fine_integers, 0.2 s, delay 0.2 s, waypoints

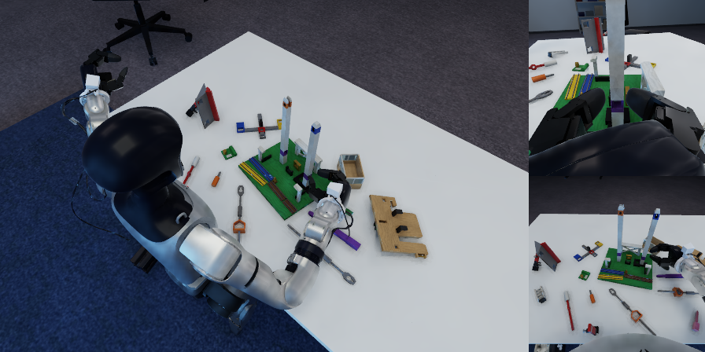R 363 -118 84, 20 97 -13, 98 -20 -2, 22, tips -13 69 128, -13 99 126, -49 43 59. L 202 440 254, 99 -11 1, 8 82 57, 22, tips 7 67 126, 8 96 132, 46 40 57. Camera -106 -358 794, 43 39 -81, 67 -74 0
36280,-11820,8421,-14694,-11755,-12725,2228,-1257,6895,12829,-1288,9897,12573,-4906,4303,5939,20226,44021,25421,5448,14737,3882,2168,658,6706,12553,788,9612,13208,4572,4002,5739

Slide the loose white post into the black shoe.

36248,-11963,8387,-14681,-11681,-12764,2460,-1246,6973,12810,-1269,9833,12555,-4906,4303,5939,20218,44037,25423,5459,14742,3862,2729,627,6822,12524,746,9446,13151,4571,4002,5738
